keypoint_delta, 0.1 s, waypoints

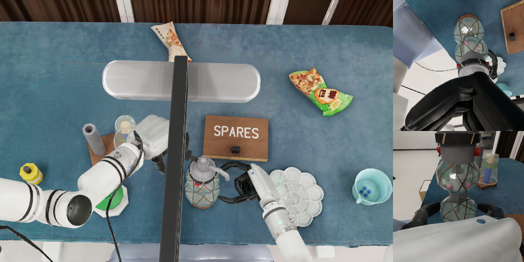R 65 1102 355, -96 27 8, 8 0 100, 66, tips -1 88 132, -12 145 148, -18 70 92, -34 75 80, -51 77 69. L -42 928 353, 44 86 -24, 49 0 87, 47, tips 0 92 125, 16 133 147, 20 69 88, 37 74 78, 53 77 69. Camera 1209, 0 91 42, 100 0 0

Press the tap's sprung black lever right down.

R500500500500500505499500496t500500500i500500500 L502511499498501496502501504
